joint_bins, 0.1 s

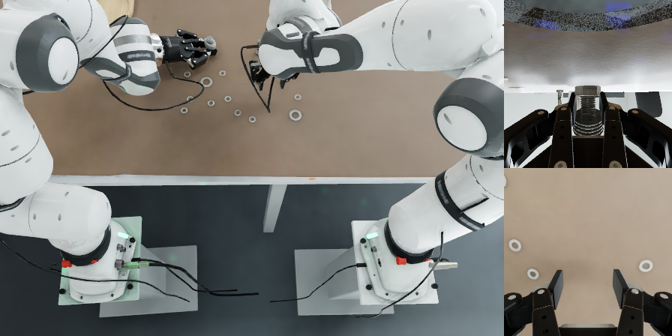R joints 20 2 18 -131 6 134 25, 398 -65 65, -5 9 -99, 16 -98 -10, 58. L joints -10 18 -10 -131 -112 134 -29, 558 111 20, 38 -83 -41, 91 41 1, 31. Camera -219 6 985, 37 -2 -93, 0 -100 2

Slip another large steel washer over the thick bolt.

128 121 128 119 127 129 131 170 128 128 128 128 128 128 128 0
